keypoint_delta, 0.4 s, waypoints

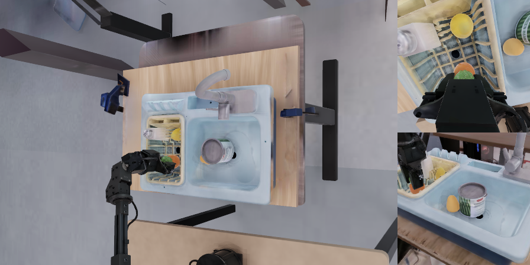R -625 732 -70, 0 100 -1, 95 0 -31, 30. Camera 820, -58 82 2, 82 58 0

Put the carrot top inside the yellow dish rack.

R496512499505500499495500505
